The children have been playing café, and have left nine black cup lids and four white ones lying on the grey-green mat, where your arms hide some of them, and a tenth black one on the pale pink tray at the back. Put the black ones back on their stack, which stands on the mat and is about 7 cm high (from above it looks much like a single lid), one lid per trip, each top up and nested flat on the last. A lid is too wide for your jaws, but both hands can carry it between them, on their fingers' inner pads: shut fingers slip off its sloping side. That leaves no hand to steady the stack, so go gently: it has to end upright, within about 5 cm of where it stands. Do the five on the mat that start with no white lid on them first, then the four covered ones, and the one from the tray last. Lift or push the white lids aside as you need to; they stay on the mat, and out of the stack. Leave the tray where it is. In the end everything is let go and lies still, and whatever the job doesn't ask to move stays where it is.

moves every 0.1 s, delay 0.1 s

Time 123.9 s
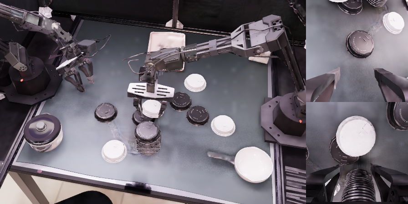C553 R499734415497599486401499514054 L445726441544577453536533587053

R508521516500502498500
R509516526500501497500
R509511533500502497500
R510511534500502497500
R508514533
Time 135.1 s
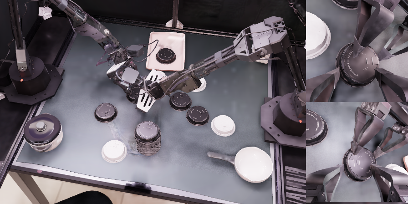C553 R487740443455577545464530412054 L485740450546575454535532588054

R506502524501505499500 L491504486499504502500
R506502524501504499500 L491504486499504502500
R501495514501503500500 L496498490500504501500
R497488505501502501500 L502492494501504500500
R497481505 L502485493501504500500
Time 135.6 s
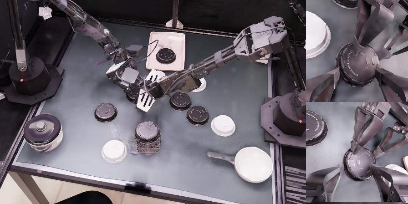C553 R487740443455577545463530412054 L484740450545576454535532588054

R498474505 L502478492500504500500
R498462500 L502467488500503499500
R499454495 L502459484500503499500
R500447482 L505449472500503498500
R502443471 L507444462500504498500
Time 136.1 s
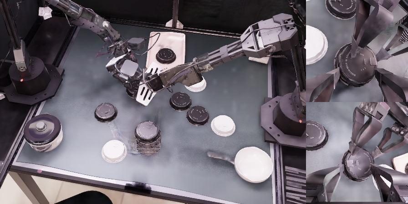C553 R488726441456577546462531413054 L485726447545577454535532588054

R504446459499503502500 L509448449500505498500
R506453451499504502500 L510453442501506498500
R507468445500504501500 L511466436501506498500
R508480441500504499500 L511474432500506499500
R509487439501504499500 L512482429500506499500
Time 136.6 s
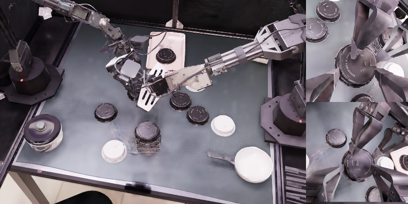C553 R492710418458577548459531414054 L489709424543577452540532586054

R509491438501504500500 L512489429500506499500
R508501444501503500500 L511498435500505499500
R507506451501503500500 L510503440500504498500
R505514467502502499500 L506511456
R505521479502501498500 L502517468500502500500
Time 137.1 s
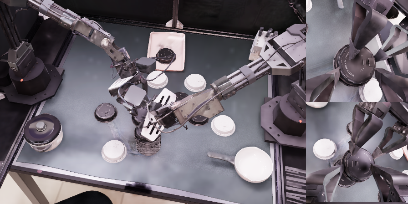C553 R496710393460577549455530416054 L494708399540577450545531584054

R502518493 L500516482
R500514501 L499512489
R500513504 L499510492
R500515504 L497512493
R500514504 L497512493
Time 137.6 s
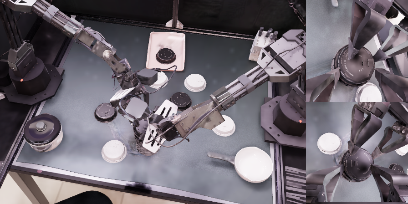C553 R497714391461577549455531416054 L495713396541576450544532584054

R500513504 L496512494
R500513504 L497511494
R501512504 L497509494
R499507501501500500500 L499507498
R497503497 L500505501500500501500
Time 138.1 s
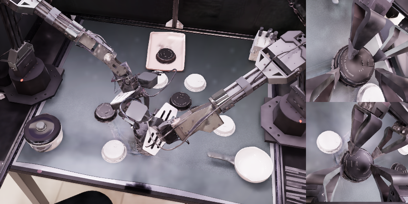C553 R497717391460578549455530416054 L495716396541576450545531584054

R498503492501499500500 L502501506
R499503487500498500500 L503498510500498499500
R499494484499497501500 L503495513
R499486482499497502500 L503492515
R505482484499498501500 L498484512500498500500
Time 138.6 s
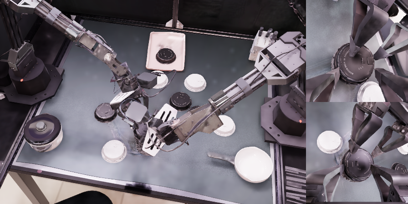C553 R497717390461577550455531416054 L494716397540577449545532584054

R510478488500499501500 L492479509500499501500
R508482491 L493483506
R504490491 L499490505
R501496492 L502496505
R501497491 L503497505
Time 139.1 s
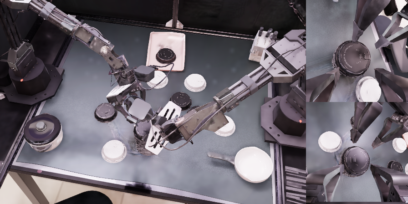C553 R499712389461577551453531417054 L491712399538577450545532583054

R501497491 L503497504
R501497491 L503497504
R501497493 L502497504
R500498496 L502498503
R500499498 L502499502
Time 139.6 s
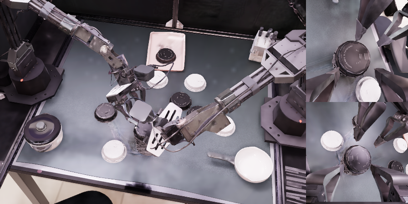C553 R499711387460577550455531416054 L492711399539577450544532584054

hold
hold
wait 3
R494497507 L489501508
R487493513500502500500 L479501516500502500500
R475494525500505500500 L463505530500505500500
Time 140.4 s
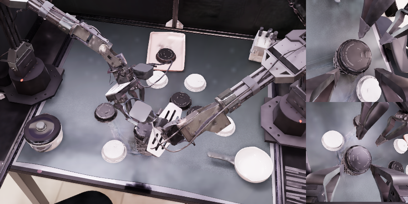C553 R498710387459577549456530415054 L489711402539577450544532584054

R467500536500509500500 L451509540500507500500
R464512541500511499500 L445514544499508501500
R464519540500511499500 L443518544499508501500
R464527538500510499500 L443523543499508502500
R465532538500511500500 L443527541499509503500
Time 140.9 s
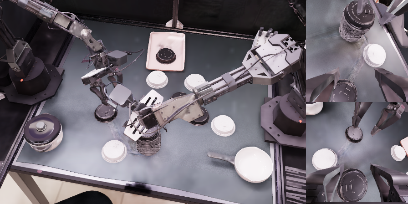C553 R483713402466577554445530422054 L466716421534576445556530577054

R468536535500510500500 L448530536499509503500
R472537532500509499500 L453531532498508503500
R479534525500508499500 L464528522498506503500
R485529519500506500500 L473525515498504503500
R492518512501504500500 L483518505498502503500
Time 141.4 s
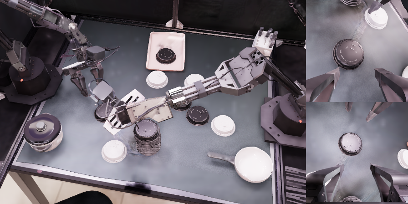C553 R473727414473578557437531429054 L449727435529577443564529571054

R495510506 L490511500498501504500
R497504504 L494507497498501504500
R498503504 L495505497498501503500
R499503504 L495505497498501503500
R499503504 L495505497498501503500
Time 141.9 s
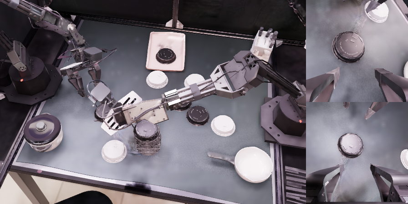C553 R472728414474577558436531430054 L448728436528577442564530571054

R499501504 L496504497
R499501502 L498502498
hold
hold
hold
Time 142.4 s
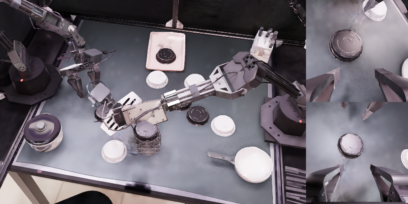C553 R471729415474577558435531430054 L447729435526576441564533570054

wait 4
R490505502 L511506498501501499500
R480511505499499500500 L524511495501502498500
R473518507 L533516493501502497500
R471522509 L535519491
R477521507 L527519492
R485520505 L520517494
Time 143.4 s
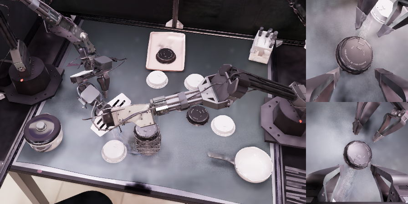C553 R461736418474577558436531430054 L456738432525576441565532569054

R494511502 L508514495500499500500
R499504502 L500511495
R501498507 L499503492
R503495513500500501500 L496500490
R504492526501503501500 L492500487501503501500
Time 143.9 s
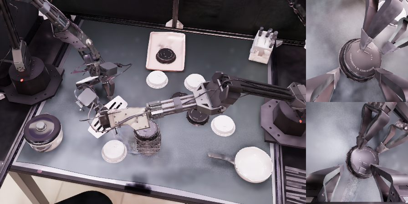C553 R460740420473577558436531429054 L459741430527576441564532570053

R506493539501506500500 L489500485500505501500
R504492532501505500500 L491500488499504501500
R504492531501505500500 L491500489499504501500
R505492530501505500500 L491500489500504501500
R504492530501505500500 L491500490500504501500
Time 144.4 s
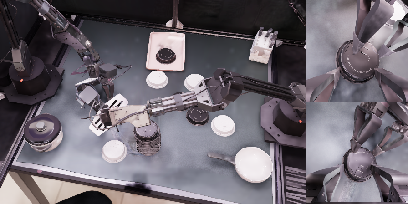C553 R460740421473577558436530429054 L459741429528576441564531570054

R504492530501505500500 L491500490500505501500
R505493530501505500500 L491500490499505501500
R504491531501505500500 L491500490499505501500
R504492530501505500500 L491500490500504501500
R504492531501505500500 L491500490500504501500
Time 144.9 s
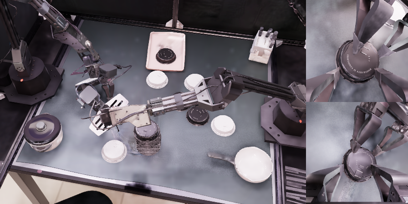C553 R460740421473577558436530429054 L459741429528576441564531570054

R501485522501504501500 L495496492500504501500
R497479514500503502500 L499493494500503501500
R499472513500503501500 L500484494500504500500
R500469511 L501477494500504499500
R506465508 L505463492500503498500
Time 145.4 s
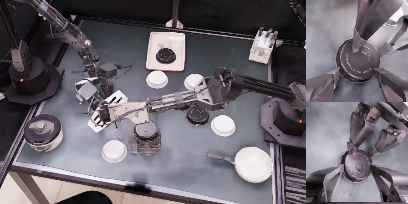C553 R460735422473577558435530430054 L458738429525577441563533570054

R509457505500501500500 L509453490501503497500
R516445495500499500500 L518443483501501496500
R522438483500497501500 L526438479501499495500
R527442472500493502500 L531444472501497495500
R531451465500491501500 L534452469501495496500
